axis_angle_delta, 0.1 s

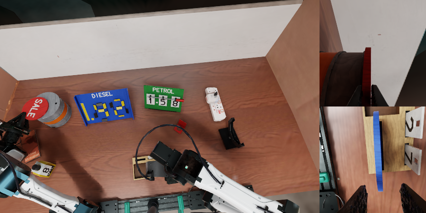R 128 -80 160, 9 18 -98, 100 2 10, 34. L 453 585 128, 96 -27 0, 0 0 100, 7. Camera 49 -50 878, 45 -3 -89, -10 -99 -2

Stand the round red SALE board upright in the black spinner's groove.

right position: 1.1 1.0 1.6; rotation: 0.54 -0.74 -0.40 6.6; gripper: 3.4
left position: -0.1 -0.5 3.5; rotation: 0.89 -0.43 -0.16 1.0; gripper: 0.0
